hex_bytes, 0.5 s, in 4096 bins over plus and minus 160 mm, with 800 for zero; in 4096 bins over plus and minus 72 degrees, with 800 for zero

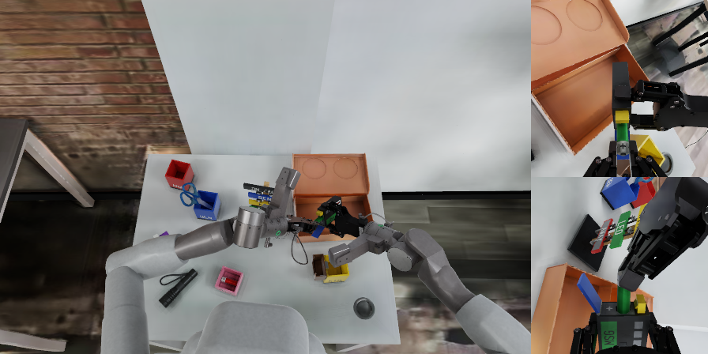R 176 1060 410, -64 53 55, -14 -78 61, 56. L 130 1036 377, 67 69 27, 72 -50 -48, 13. Camera 1214, 0 89 45, 100 0 0

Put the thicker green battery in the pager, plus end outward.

7F6800800800800800CA38297FF843800800800FFF
